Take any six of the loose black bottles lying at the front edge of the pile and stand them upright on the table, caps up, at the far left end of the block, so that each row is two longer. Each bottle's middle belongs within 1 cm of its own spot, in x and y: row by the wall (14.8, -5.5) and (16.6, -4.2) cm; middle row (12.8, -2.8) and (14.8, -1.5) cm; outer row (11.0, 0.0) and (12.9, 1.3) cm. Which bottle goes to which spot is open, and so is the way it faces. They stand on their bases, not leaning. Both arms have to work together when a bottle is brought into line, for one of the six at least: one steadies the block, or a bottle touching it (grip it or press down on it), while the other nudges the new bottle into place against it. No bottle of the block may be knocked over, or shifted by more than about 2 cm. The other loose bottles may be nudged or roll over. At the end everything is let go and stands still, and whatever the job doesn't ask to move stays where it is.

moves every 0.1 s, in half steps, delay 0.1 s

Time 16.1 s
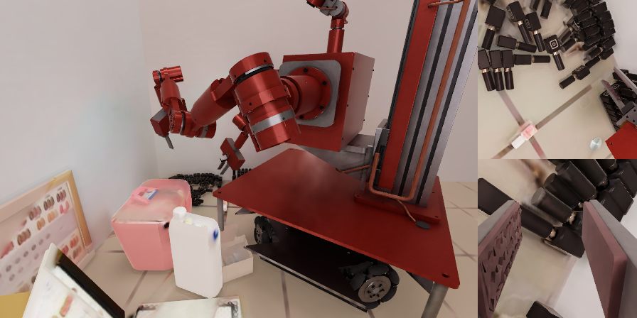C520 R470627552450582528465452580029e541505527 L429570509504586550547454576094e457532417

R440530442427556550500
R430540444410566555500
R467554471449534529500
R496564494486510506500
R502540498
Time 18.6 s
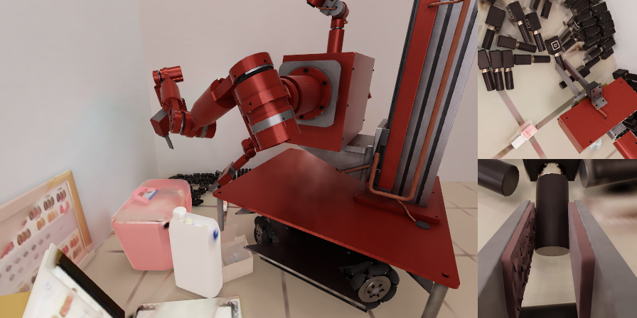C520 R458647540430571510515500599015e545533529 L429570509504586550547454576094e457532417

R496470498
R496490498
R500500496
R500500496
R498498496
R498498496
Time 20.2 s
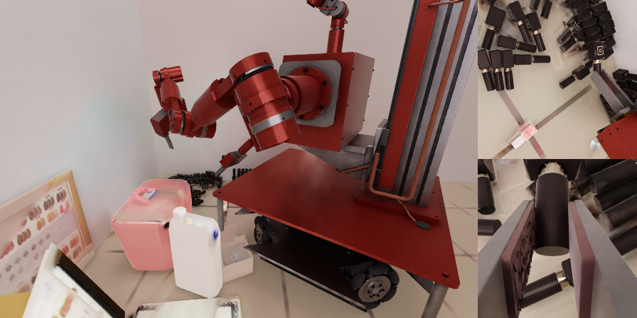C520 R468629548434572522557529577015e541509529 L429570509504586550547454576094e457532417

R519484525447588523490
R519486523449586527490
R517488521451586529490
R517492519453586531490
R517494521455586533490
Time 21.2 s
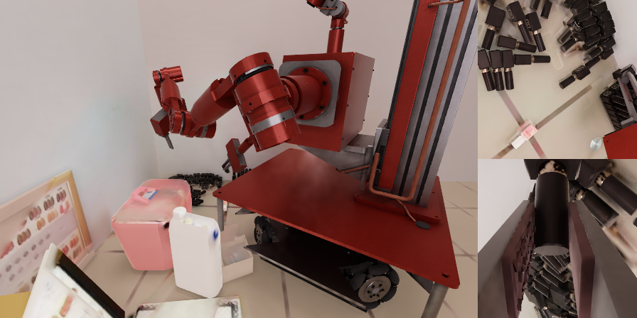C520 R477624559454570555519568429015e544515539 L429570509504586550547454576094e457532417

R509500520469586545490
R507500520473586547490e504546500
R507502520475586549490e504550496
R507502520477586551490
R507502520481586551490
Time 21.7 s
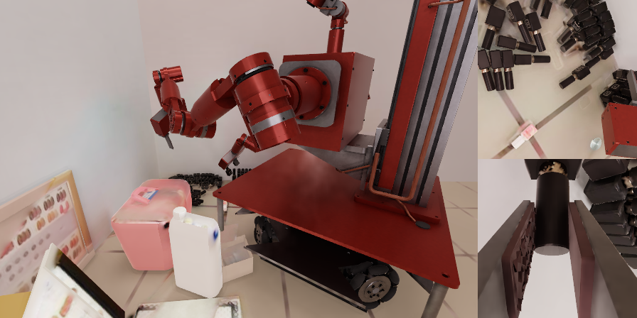C520 R479623567475570567424529442015e544527538 L429570509504586550547454576094e457532417

R507504526485578548490
R511506534489572544490
R511528524495540524490
R508550512500508504490
R506546508
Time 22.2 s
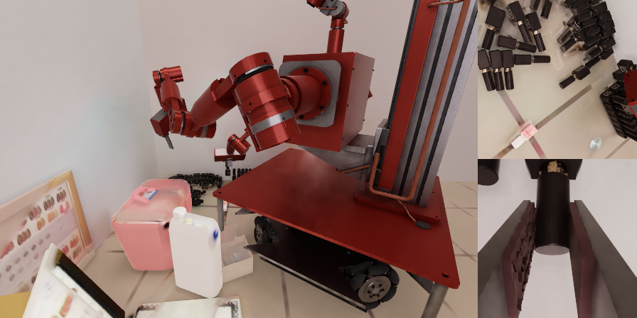C520 R481628573489570571401499485015e544535531 L429570509504586550547454576094e457532417

R506538502e510536488
R502520502e506520496
R502508498
hold
hold
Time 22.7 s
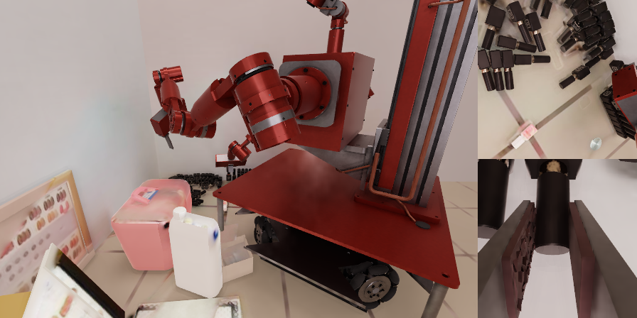C520 R482634574489570570401500485015e546542528 L429570509504586550547454576094e457532417

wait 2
R500504506
R500506512502500498490
R506506510
R510506506502500500490
R514504504
R514502500
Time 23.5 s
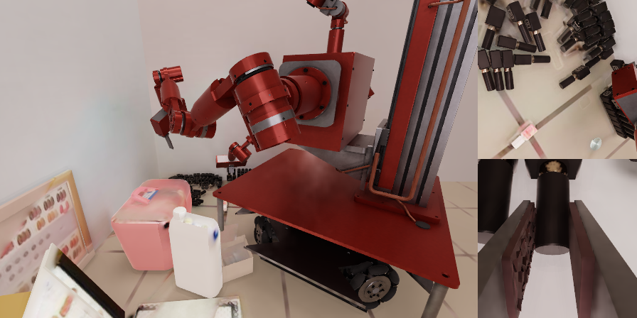C520 R484636576489569571401500485015e547543528 L429570509504586550547454576094e457532417

R510502498
R506504500
R502504500
R498506500
R498504500500500500514
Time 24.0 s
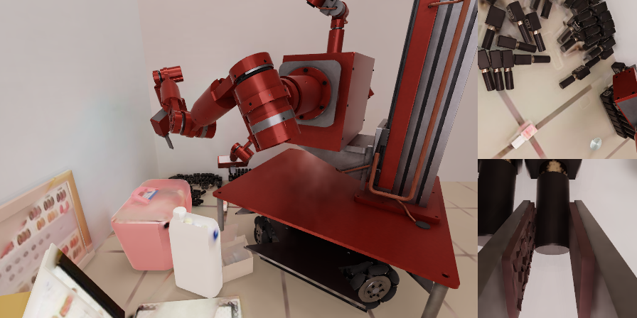C520 R485636576489569572401500485015e547543531 L429570509504586550547454576094e457532417

R500502498500498500509
hold
hold
hold
hold
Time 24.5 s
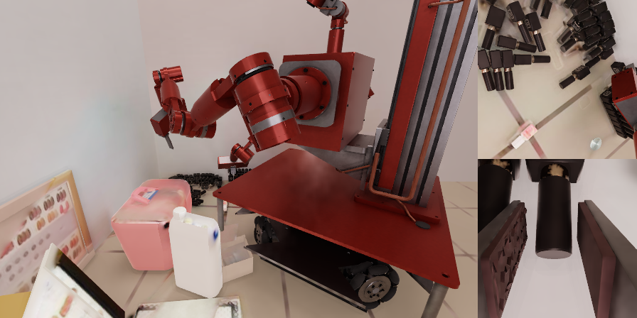C520 R485637576489569572401501484024e547542531 L429570509504586550547454576094e457532417

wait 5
R500480496
R502462492
R499458476504484488521
R495458464509466478521
R489474462515442464508
R485494464521422451500
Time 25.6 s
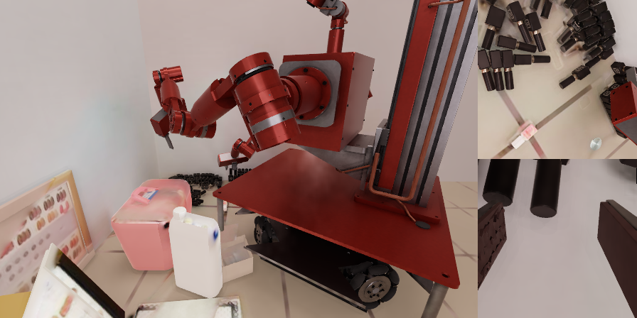C520 R484627569481567572410518459045e546534536 L429570509504586550547454576094e457532417

R483496468525418449500
R485498466529418451500e505490520
R485498468533420451500e506492516
R483500468535420451500
R483500468537420453500
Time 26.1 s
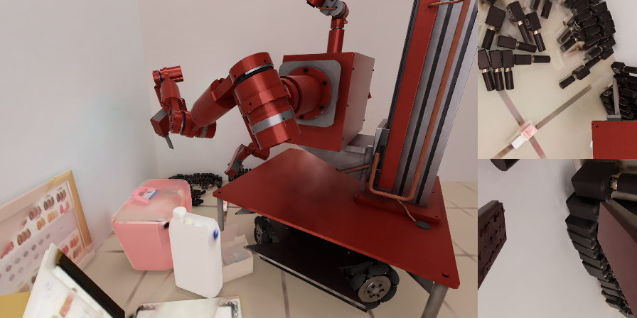C520 R480627559457562566482566427045e546530539 L429570509504586550547454576094e457532417

R481498467541420455500
R479498469545422457500
R479498467547420459500e498480500
R475498463547420461500e498480502
R471500465549422463500
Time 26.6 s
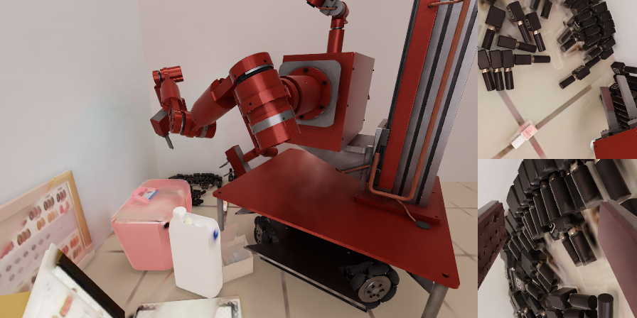C520 R475627551437558552550581469045e544524538 L429570509504586550547454576094e457532417

R469502465553422465500
R465502463553422467500
R463504463555420472500e496486490
R461504463557420474500e498492494
R461506463559422478500
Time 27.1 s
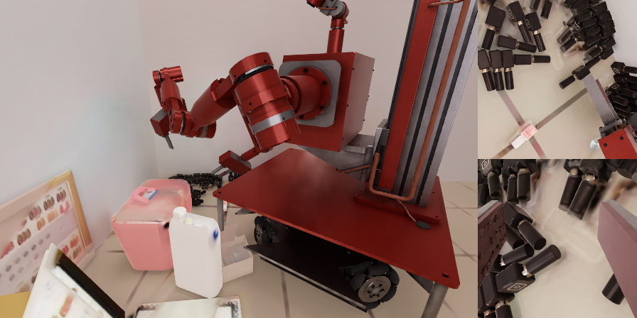C520 R465629540425560526561549562045e542519534 L429570509504586550547454576094e457532417

R461508465559422482500
R459510465558420486500
R459514465560418488500e502518502
R453522467560418494500e508538510
R455534471560420496500
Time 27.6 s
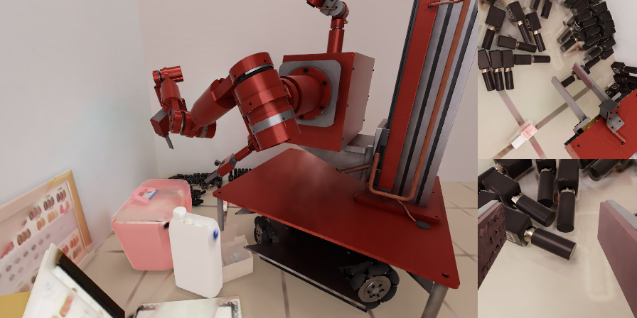C520 R452631530421561500496495600045e543523531 L429570509504586550547454576094e457532417

R470544489536454499500
R492556506510486498500
R500534504
R502510502
hold
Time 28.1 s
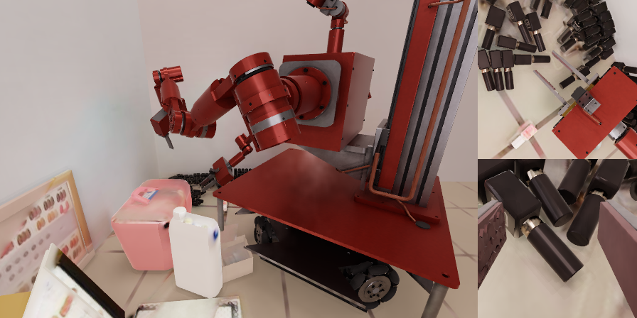C520 R448640529423563493475480595045e546536531 L429570509504586550547454576094e457532417

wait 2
R500514504502502502500
R498526508
R500534508
R502540506
R502530504
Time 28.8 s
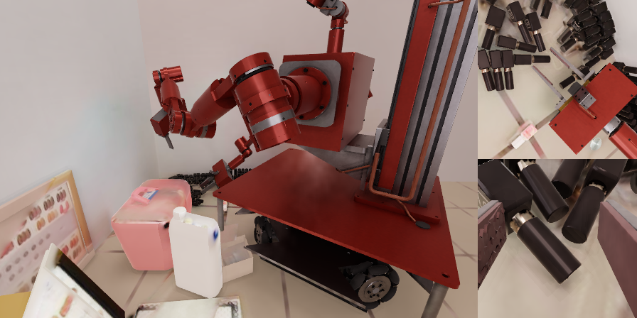C520 R447645531422562494477480595045e548542530 L429570509504586550547454576094e457532417

R502520500
R506508498500498500489
R516502492500498500489
R520500485500500500490
R521500479500498500493
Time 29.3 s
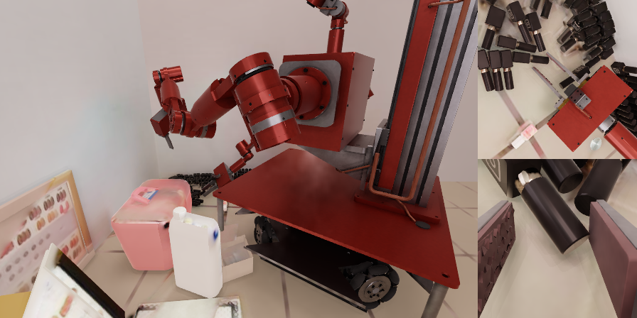C520 R451649529422563494474478594032e549545530 L429570509504586550547454576094e457532417

R517498476498498500493
R515498476500498500495
R511498478500498500495
R507498480e500496510
R502500488e502500510
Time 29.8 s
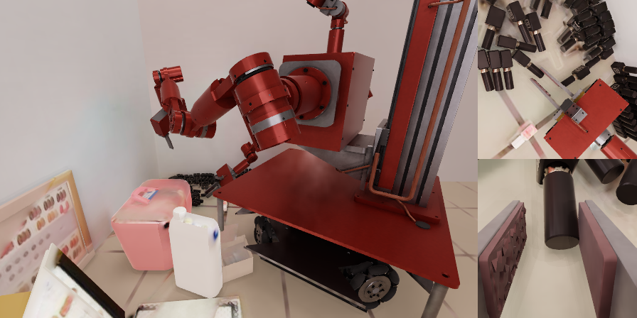C520 R454648524422563492472478594024e548541531 L429570509504586550547454576094e457532417

hold
hold
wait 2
R498504506498508500500
R498506510498516498500
R500504506498510498477
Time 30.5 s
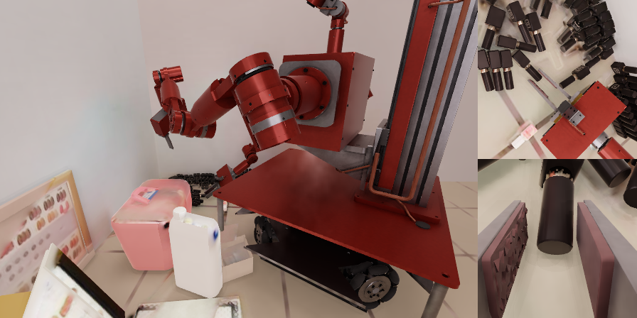C520 R454649525422563496478479595024e548541532 L429570509504586550547454576094e457532417

R500502500498502500477
R500500500500500500486
R500500500500500500486
R500500500500500500486
R500492500
R500482500
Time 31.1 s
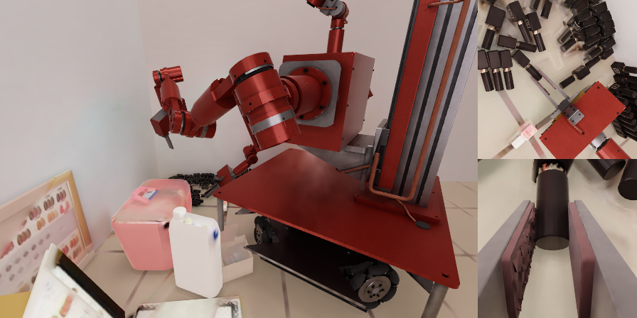C520 R454649524423563496479480596015e548541532 L429570509504586550547454576094e457532417

R498466500
R498454502
R496468502
R496490502e502496510
Re504504510
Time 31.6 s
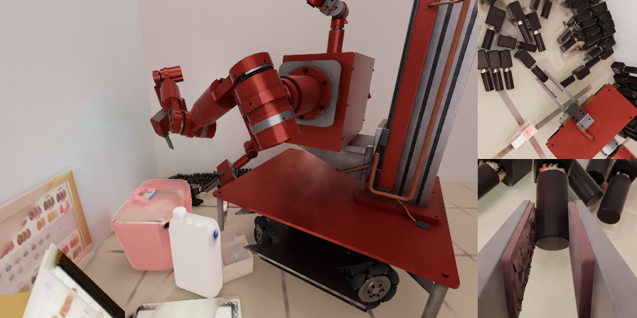C520 R454641525422563497479480596015e545533533 L429570509504586550547454576094e457532417

hold
hold
hold
R514476504504498498490
R526450507508494494490
R547438535533478477490
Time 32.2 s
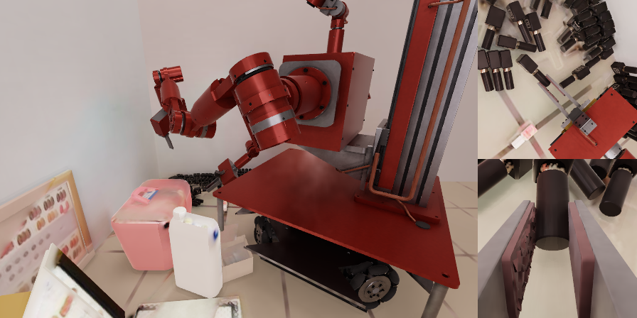C520 R457639525424565496477479595015e545527535 L429570509504586550547454576094e457532417

R560430564559464462490
R564442572569452452490
R560458574570442446490
R558472576571438452490
R556480574571436460490
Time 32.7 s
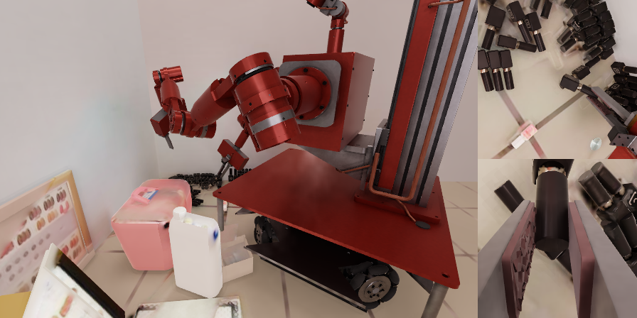C520 R474625543456588518425453546015e542502533 L429570509504586550547454576094e457532417

R546484569575442454490
R540488565579452450490
R540494561566464438490
R542496563554476429490e492596496
R537532539527490459490e500588510
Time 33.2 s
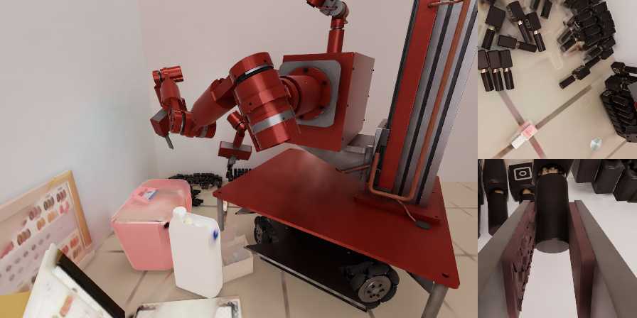C520 R486622563487578561401494485015e540507523 L429570509504586550547454576094e457532417

R519556519504500490490
R510552510
R506540506
R504522502
R502506500
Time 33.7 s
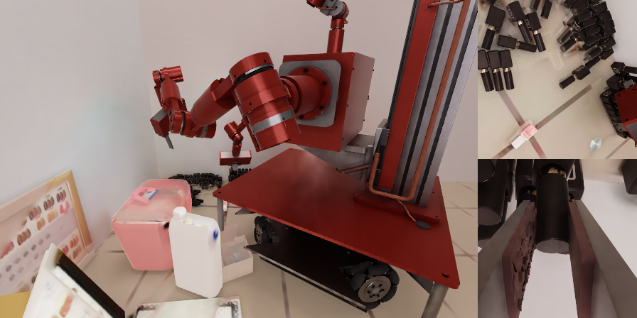C520 R489633565491578562401499486015e540521524 L429570509504586550547454576094e457532417

hold
hold
R504506506
R506512510502500500490
R502512508
R502512502
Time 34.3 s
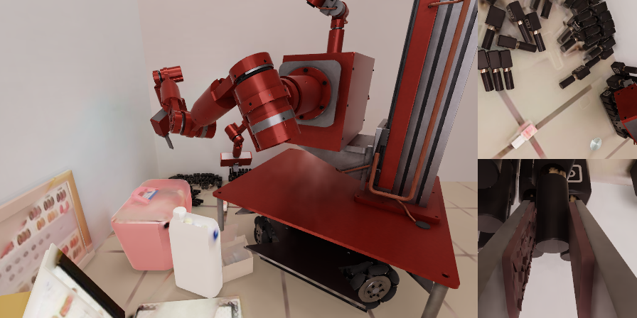C520 R490634567490577563401499486015e541523524 L429570509504586550547454576094e457532417

R502510500
R500508500
R500504500500500500514
R500502500500500500509
hold
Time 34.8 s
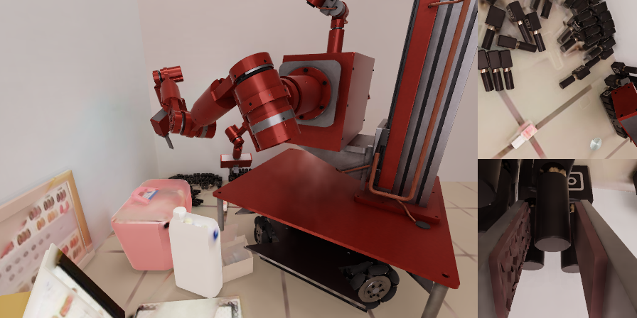C520 R490636567490577563401499486026e541525524 L429570509504586550547454576094e457532417

hold
hold
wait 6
R502482498
R502464494
R501448474494500514505
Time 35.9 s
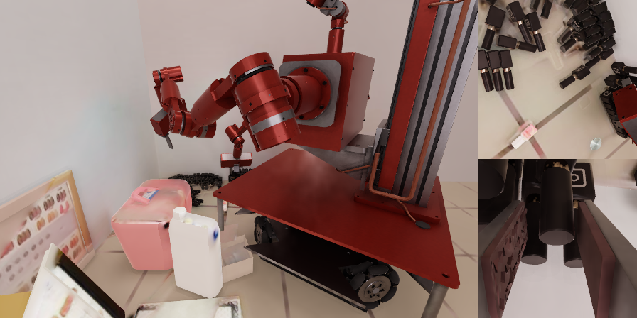C520 R490632567490577563401499485024e541519524 L429570509504586550547454576094e457532417

R501442454485500528505
R500456446467508543500
R490466444448518559500e516394516
R492476442439530550500e521420541
R488482432427540544500
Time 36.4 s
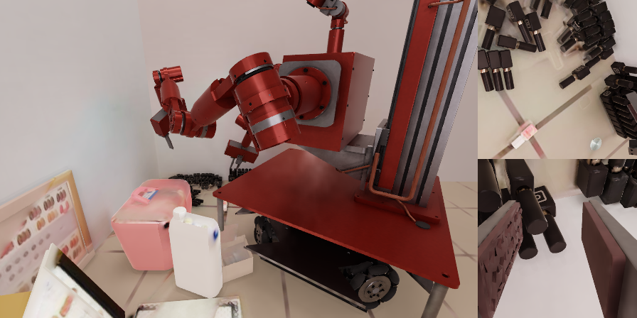C520 R490623554467585541408462503029e541497526 L429570509504586550547454576094e457532417

R486490438429552530500
R482492439431560520500
R474494443440574514500
R467498447448580511500e509524542
R453508449454582517500
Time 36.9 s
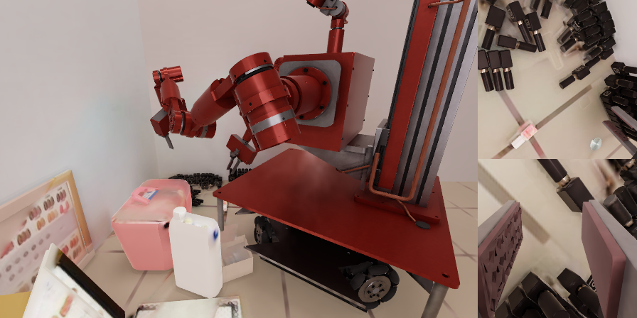C520 R484621537458590509442465574029e546492539 L429570509504586550547454576094e457532417

R436514444457580523500
R433514448467562525500
R441516456475548523500
R447514464478532517500
R476508485492518514500
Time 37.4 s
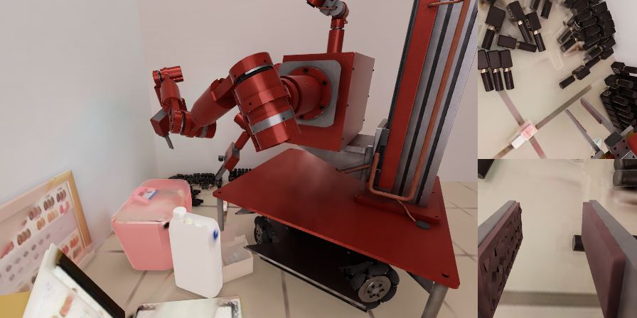C520 R467625524445583507506495600029e540499520 L429570509504586550547454576094e457532417

R480508485494518514500
R465514477487532520500
R451520477483542526500e496564508
R429542476475554531500e498610506
R417562470467560535500e506652498
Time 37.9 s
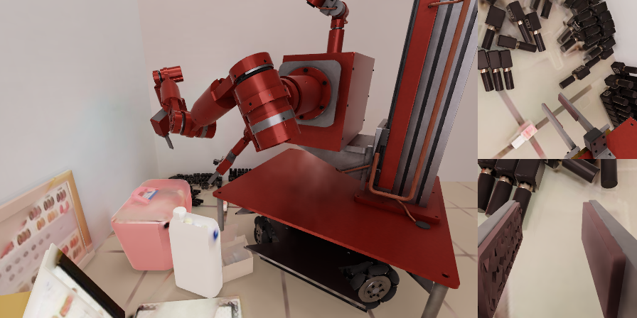C520 R456628517433574510525509596029e540511520 L429570509504586550547454576094e457532417

R455566475477536519500e514626494
R492562484494510504500
R500534492
R500508496
hold
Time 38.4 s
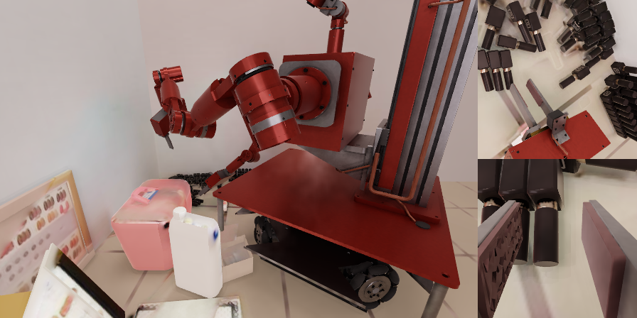C520 R451640513429569514539521590029e542532519 L429570509504586550547454576094e457532417

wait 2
R496514500
R494528498
R496536494
R500544490
R498530494
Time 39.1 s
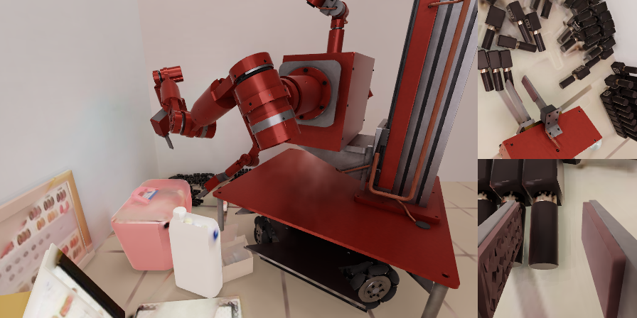C520 R449646512429569515539521590029e544539517 L429570509504586550547454576094e457532417

R502520494
R502510498498500498471e506514508
R500502500498500498471e502506510
R500500500500502500485
R500500500500500500486
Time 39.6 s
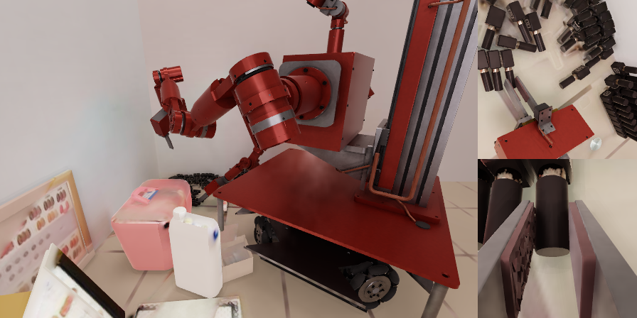C520 R449649512429569515539521590015e546544517 L429570509504586550547454576094e457532417

R500500500500500500486
R500492500
R500482498
R498466502
R498452502
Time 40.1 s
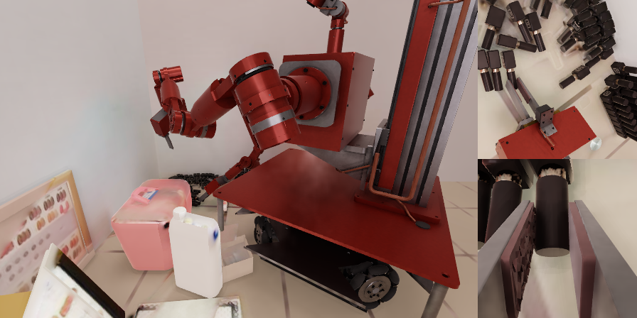C520 R450646512430570514539521590015e545541518 L429570509504586550547454576094e457532417

R498470502e491472520
R496490502e500498514
hold
hold
hold
